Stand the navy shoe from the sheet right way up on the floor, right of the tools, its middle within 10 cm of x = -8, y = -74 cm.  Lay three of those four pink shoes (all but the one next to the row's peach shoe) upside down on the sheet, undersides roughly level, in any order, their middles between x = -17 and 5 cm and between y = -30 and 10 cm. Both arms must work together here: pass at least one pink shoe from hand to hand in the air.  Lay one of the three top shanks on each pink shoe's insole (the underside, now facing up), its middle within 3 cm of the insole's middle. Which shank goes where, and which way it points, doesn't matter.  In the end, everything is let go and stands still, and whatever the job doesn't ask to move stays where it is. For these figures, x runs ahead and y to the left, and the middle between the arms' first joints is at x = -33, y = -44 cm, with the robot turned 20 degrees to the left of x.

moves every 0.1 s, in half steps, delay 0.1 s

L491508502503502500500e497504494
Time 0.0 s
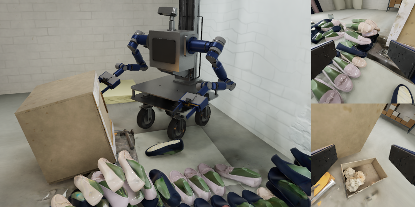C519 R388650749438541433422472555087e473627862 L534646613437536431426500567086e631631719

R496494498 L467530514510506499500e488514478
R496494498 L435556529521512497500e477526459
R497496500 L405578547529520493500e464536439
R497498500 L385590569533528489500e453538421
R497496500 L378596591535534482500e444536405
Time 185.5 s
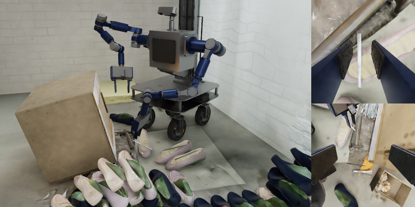C519 R441642711504590456408486463086e393533786 L467707669475594523547490588030e557624658

L490504501496502498500
L492504500496502498500
L492504500496500498500
L492504500
L490502501497500497500
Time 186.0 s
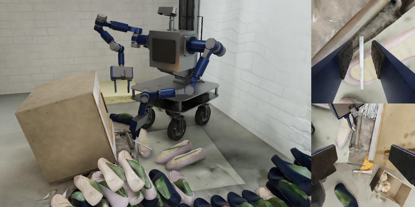C519 R441642711504590456408486463086e393533786 L465709669478595520548493587030e553622660

L496502501e488498514
Le498504510
hold
hold
hold
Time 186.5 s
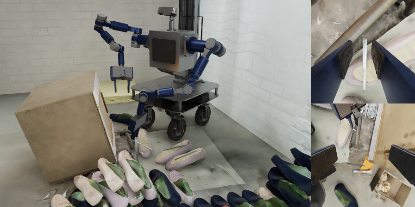C519 R441642711504590456408486463086e393533786 L463709668478596518547494588030e551622662

L504504499511502503494
L510510499522502507494
L513516502524500505500
L511518501518500505500
L506510500511500503500
L501508501
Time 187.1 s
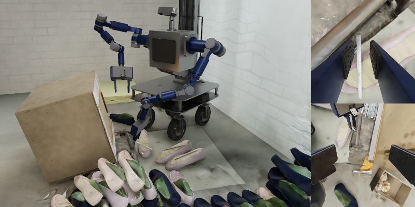C519 R441642711504590456408486463086e393533786 L466712669475591534550482585025e552622660

L497510503
L497508503
L498506504
L500510503
L499508501
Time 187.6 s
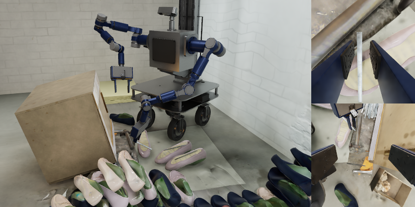C519 R441642711504590456408486463086e393533786 L466715669475590535549481585025e551621660

L500506503
L499506501
hold
hold
hold
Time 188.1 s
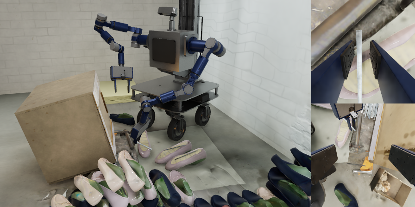C519 R441642711504590456408486463086e393533786 L466717670475590535549481585025e550620661

hold
L500500500500500500476
L500500500500500500476
L501500501500500500493
L501500501500500500493
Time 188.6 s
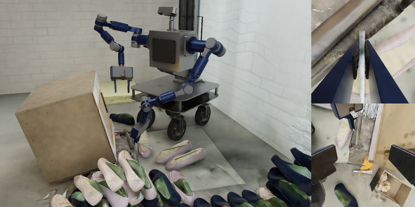C519 R441642711504590456408486463086e393533786 L466717670475590535549481585008e550620661

L500500500500500500493
hold
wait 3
L500492500
L500484500
L500478506497488494493
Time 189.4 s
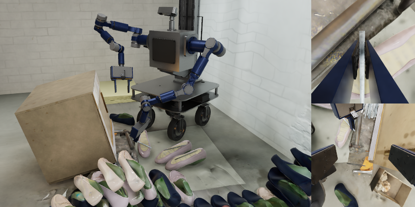C519 R441642711504590456408486463086e393533786 L465715670474590535550481585008e551621661

L501476510495478488493
L500486521495476486493
L500494524495476486493
L499496520496482490493
L498502515497488494493
